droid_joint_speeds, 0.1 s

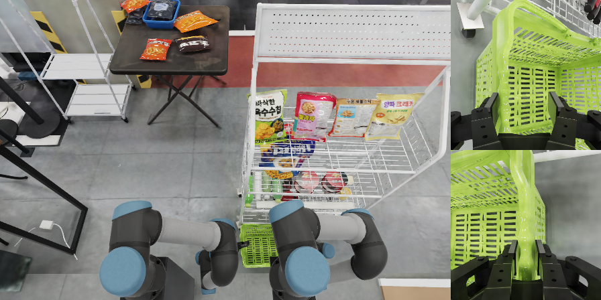R joints -262 36 72 -178 -69 -83, 253 -461 177, 30 36 -88, 2 -93 -37, 18. L joints -264 49 55 -231 -73 -86, 247 -133 223, 35 -55 -76, 2 -81 59, 49. Camera -81 -33 1853, 52 1 -85, 0 -100 -1

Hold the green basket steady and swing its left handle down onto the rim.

[0.00, 0.00, 0.00, 0.00, 0.00, 0.00, 0.99, -0.02, 0.10, -0.19, 0.14, 0.03, 0.00, 0.42]
